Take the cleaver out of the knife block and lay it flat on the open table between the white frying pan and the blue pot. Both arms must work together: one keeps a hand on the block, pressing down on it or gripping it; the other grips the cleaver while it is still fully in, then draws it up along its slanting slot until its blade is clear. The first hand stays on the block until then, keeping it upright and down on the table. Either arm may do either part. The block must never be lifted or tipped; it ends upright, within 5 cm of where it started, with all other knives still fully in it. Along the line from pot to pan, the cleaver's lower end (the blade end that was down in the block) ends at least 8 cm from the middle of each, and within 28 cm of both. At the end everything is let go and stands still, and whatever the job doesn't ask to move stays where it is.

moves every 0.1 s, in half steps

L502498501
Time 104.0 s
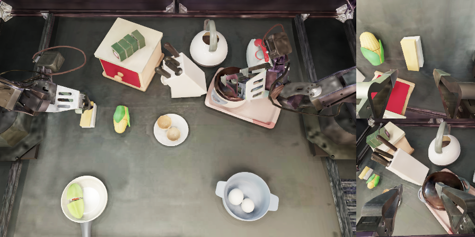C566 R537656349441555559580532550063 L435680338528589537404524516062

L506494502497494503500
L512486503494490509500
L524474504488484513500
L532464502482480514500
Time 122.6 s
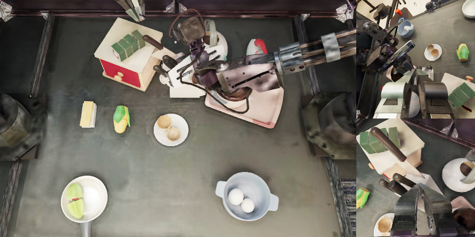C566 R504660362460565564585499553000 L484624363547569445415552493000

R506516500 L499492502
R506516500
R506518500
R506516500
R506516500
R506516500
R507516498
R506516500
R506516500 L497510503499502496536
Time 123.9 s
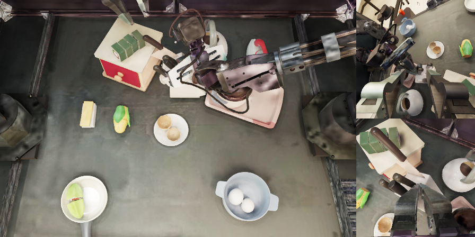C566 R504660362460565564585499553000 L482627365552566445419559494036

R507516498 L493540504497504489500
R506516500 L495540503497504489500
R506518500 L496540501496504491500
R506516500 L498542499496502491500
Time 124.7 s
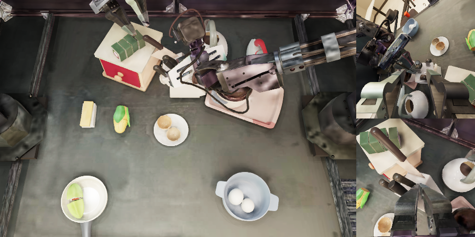C566 R504660362460565564585499553000 L482636366560557443429570496036

R506516500 L505536497
R506514500 L507538496
R506516500 L510540494
R507516498 L511540490495502503500
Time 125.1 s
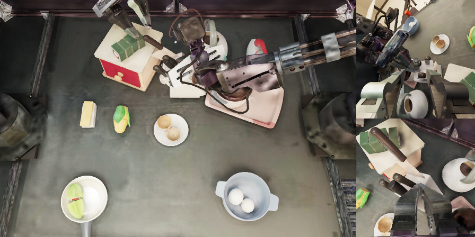C566 R504660362460565564585499553000 L483640367561556444429571495036

R506518500 L511538490495502503500
R506516500 L510536486495504503500
R506516500 L508532486495504503500
R507516498 L508530486495504503500
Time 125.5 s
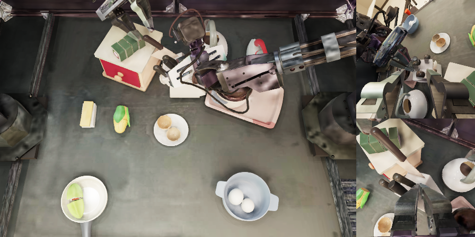C566 R504660362460565564585499553000 L485642367561556444430571494036

R506516500 L508528486497504503500
R506516500 L508530486497504503500
R506516500 L508528484497506503500
R506516500 L508530486495504503500
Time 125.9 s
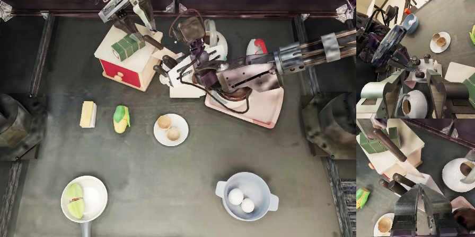C566 R504660362460565564585499553000 L486644367561556444430571494036

R506516500 L508528486495504503500
R506516500 L508528486495504503500
R506518500 L508528486
R506516500 L508528486
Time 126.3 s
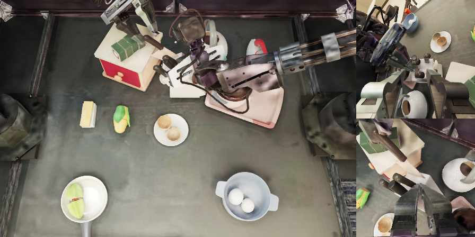C566 R504660362460565564585499553000 L487645367561556444430571494036

R506516500 L508526484
R506516500 L508526486
R506518500 L508526486
R506516500 L508526486
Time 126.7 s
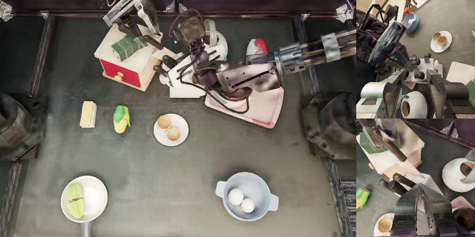C566 R504660362460565564585499553000 L488646366561556444429571494036

R506518500 L505524487
R506516500 L504522486
R506516500 L501520488
R506518500 L502518486
R506516500 L501520488
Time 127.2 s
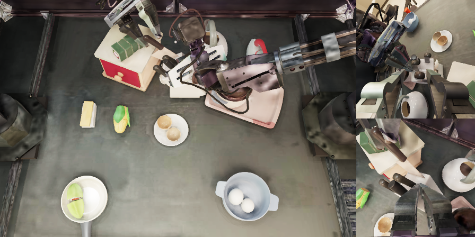C566 R504660362460565564585499553000 L489647366561556444429571494036

R506516500 L502520486
R506516500 L501514490
R506516500 L500508494
R506518500 L499506498
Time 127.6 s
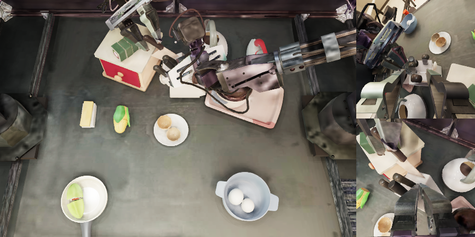C566 R504660362460565564585499553000 L489649365559556442429570494036

R506516500
R506516500
R506516500
R506516500
R506518500
R506516500
R506516500
R506516500 L500498500502500501465
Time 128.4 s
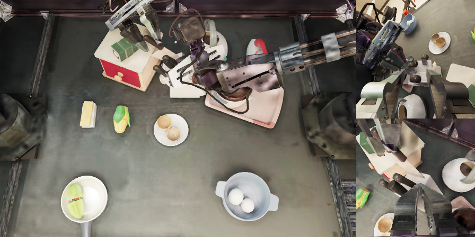C566 R504660362460565564585499553000 L489649364559556442429570494029

R506518500 L500498500500500500465
R506516500 L500500500500500500479
R506516500 L500500500500500500488
R506516500 L499500502500500500488
R506516500 L500498500500500500488
R506516500 L510496501503500513490
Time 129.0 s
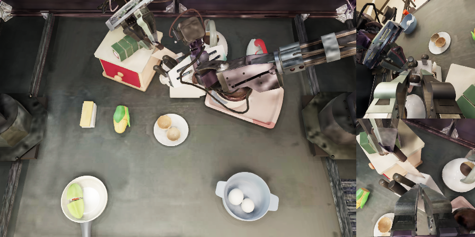C566 R504660362460565564585499553000 L489649364559556442428569494013

R506518500 L521496499504498526490
R506518500 L519496499503500519490
R506516500 L520498501504500518490
R506516500 L522500504501500519490
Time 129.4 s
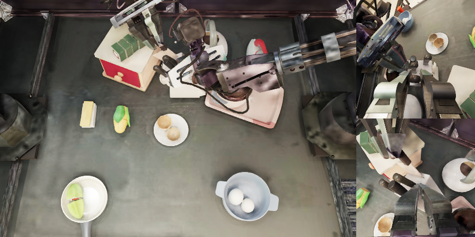C566 R504660362460565564585499553000 L492649364551564443420559494013

R506518500 L522500504502500517490
R506516500 L518504503501500511490
R506518500 L516508502502500507490
R506516500 L515510504
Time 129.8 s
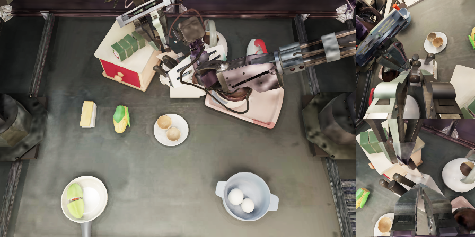C566 R504660362460565564585499553000 L495651364546567443416553494013

R506516500 L514512504
R506516502 L512506503
R506518500 L509506504
R506514500 L509508504
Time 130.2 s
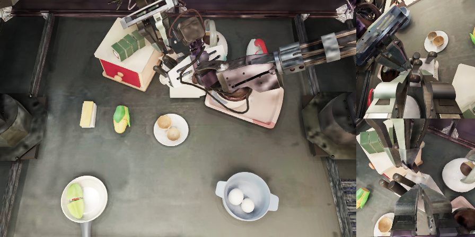C566 R504660362460565564585499553000 L497653364546568442415553495013

R506516502 L509510504
R508518502 L510508503
R506516500 L509506504
R506518500 L507508504
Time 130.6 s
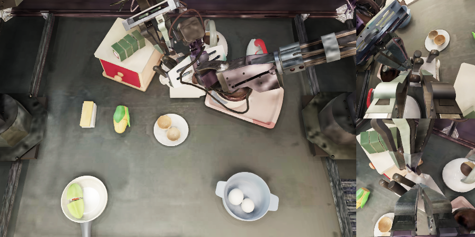C566 R504660362460565564585499553000 L498654364546567443415553494013

R506516500 L505506503
R508516502 L505504503
R508516502 L505506503
R508516502 L505506503
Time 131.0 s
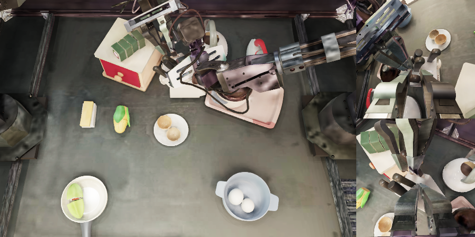C566 R504660362460565564585499553000 L499655364547567442415553494013

R508518502 L506508502
R506518500 L505510503
R508516500 L505508503
R508516502 L505510503
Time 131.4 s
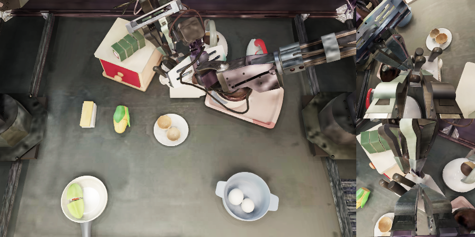C566 R504660362460565564585499553000 L500656364547567442416553493013

R506518500 L505510503
R508516502 L503510503
R506516502 L503510503
R506516502 L503508505
R508518502 L503508505
R506516502 L501510502
R508516502 L501510502
R508516502 L503508503
R506516502 L503508503
R508516502 L501508504
R508516502 L501508502
R506516502 L501510502
R508516502 L501508502
R506514502 L501508502
R506514502 L501508502
R506516502 L501508502
R506516502 L501508504
R506516502 L499504502
R506514502 L499502498
R506516502 L501500498501502502514
R506514502 L501500498501502502512
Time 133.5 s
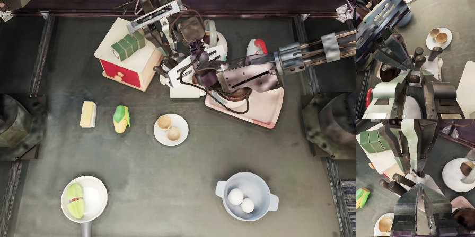C566 R504660362460565564585499553000 L500657364546568442415553494019

R506516502 L498502499501500502509
R506516500 L500492500
R506516502 L502490501
R506516502 L502490501
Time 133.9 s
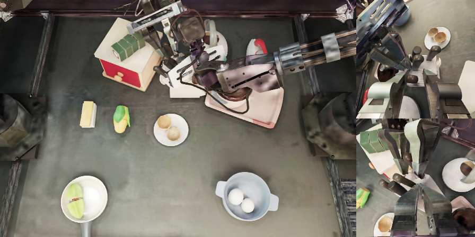C566 R504660362460565564585499553000 L500658364545568443415552495024

R508516502 L500492500500500500477
R506516502 L501492502501500498477
R506518500 L498496499500500500488
R508516502 L498496501500500500488
R508516502 L498496501500500500488
R508516502 L495490503
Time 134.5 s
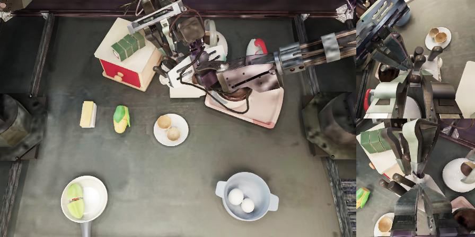C566 R504660362460565564585499553000 L500657364545568443415552495013

R508516502 L491484502
R508518502 L485474500
R508516502 L483470502
R508516502 L483468502
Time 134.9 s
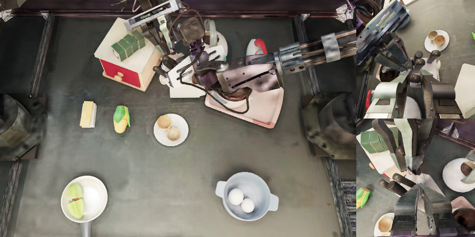C566 R504660362460565564584499553000 L498653363545568442415552495013

R508516502 L481472501
R508516502 L481470503
R508514502 L479468503
R508516502 L482476504
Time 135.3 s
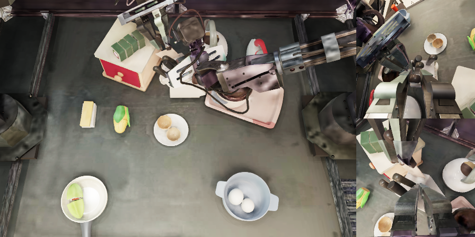C566 R504660362460565564585499553000 L495649363545568442415552496013

R508516502 L482476504
R508516502 L482474504
R506514502 L481470501
R506516500 L485480502
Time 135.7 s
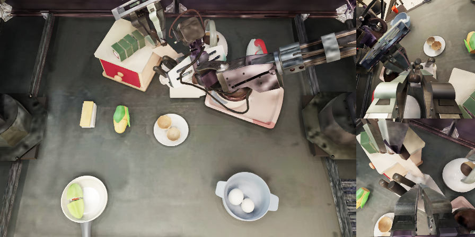C566 R504660362460565564585499553000 L493644363545568442415552496013

R508516502 L493488504
R508518502 L495498503
R508516502 L497498503
R506516500 L497498503
R508516502 L497500503
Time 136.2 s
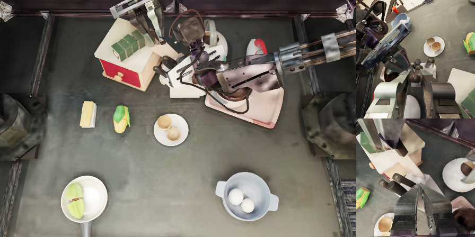C566 R504660362460565564585499553000 L492643363545568442415552496013

R508516502
R506514502
R506516500
R508518502
R506514502
R508516502
R508518502
R506516502
R508516502
R508516502 L494492500
R508516502 L488480499
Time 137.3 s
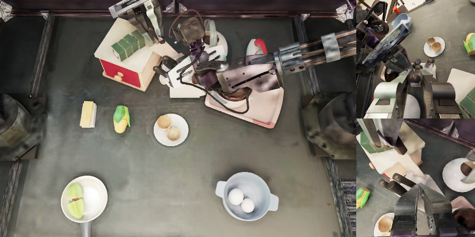C566 R504660362460565564585499553000 L491642364545568442415552495013

R508516502 L485478500
R508516502 L484474500
R506514502 L482474499
R508516502 L482472499
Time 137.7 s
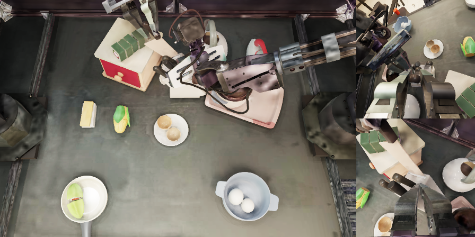C566 R504660362460565564585499553000 L489638363546568442415553495013

R506516500 L484470500
R506514502 L487470503
R508516502 L489466503
R508516502 L493476504
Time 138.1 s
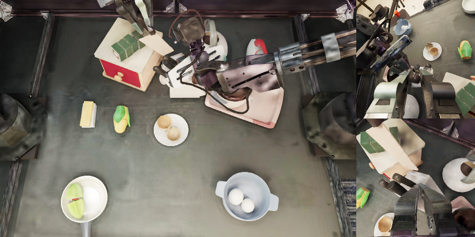C566 R504660362460565564585499553000 L486633363545568442415552494013

R506514502 L493474502
R506514502 L493470504
R508516502 L493464504
R508516502 L495474505
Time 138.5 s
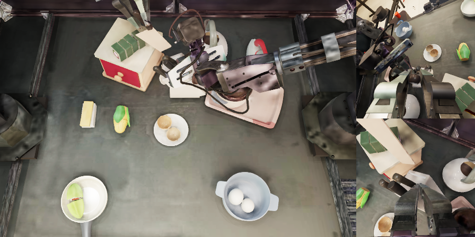C566 R504660362460565564585499553000 L485629363545568442415552494013

R508516502 L495474503
R506516500 L495468505
R506514500 L493464504
R508518502 L495472505
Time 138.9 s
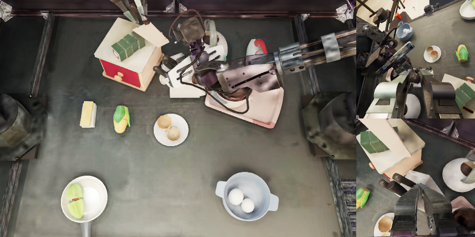C566 R504660362460565564585499553000 L483625363545568442415552494013

R506514502 L499486504
R508516502 L501494504
R508516502 L503496503
R506514502 L503494503
R506516502 L503496503
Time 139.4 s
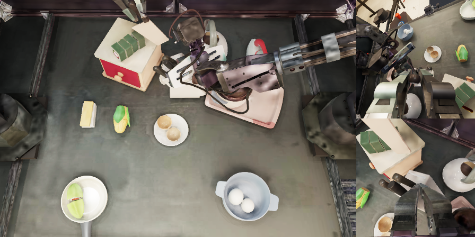C566 R504660362460565564585499553000 L483623363545568442415552495013

R506516500 L501498504
R508516502
R508516502
R508516502
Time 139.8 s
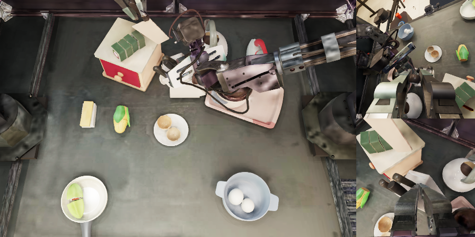C566 R504660362460565564585499553000 L483623364546568442415553495013

R506514502
R508516502
R506514502
R508516502
R508516502 L500502494501500502490
R508516502 L496504476509500506490
R506514500 L490506450516500510490
R508516502 L480504418528504513490
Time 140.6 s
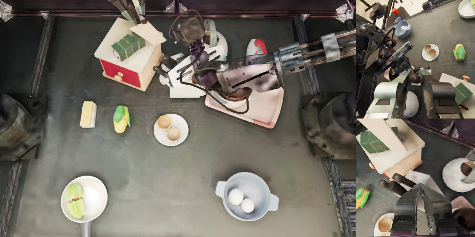C566 R504660362460565564585499553000 L482624360543573447413549496013

R506514502 L469506397535504515490
R506514502 L454510393544504514490
R508516502 L440512398551504509490
R508516502 L428514411555504504490
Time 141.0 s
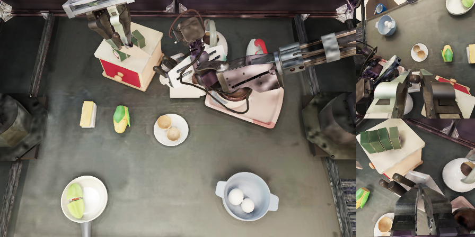C566 R504660362460565564585499553000 L474624342537588469409541509013

R508516502 L421514423557504494490
R508516502 L420514442557506486490
R506514502 L424512459557508478490
R508516502 L433510472553510472490
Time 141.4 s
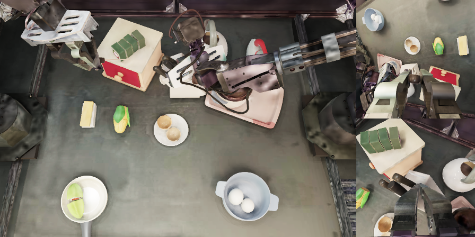C566 R504660362460565564585499553000 L460624331546589497415545526013

R508516500 L442508483548512467490
R506516500 L453508490540514465490
R506514502 L465508493533516467490
R508516502 L477508494528516472490
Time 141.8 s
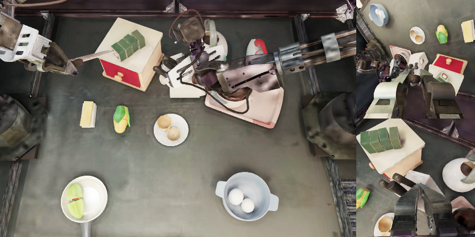C566 R504660362460565564585499553000 L451622328566575511429556542013

R506514500 L486510496522512479490
R508516502 L497514497516510488490
R508516502 L502514499511506497490
R506516500 L506516502508502502490
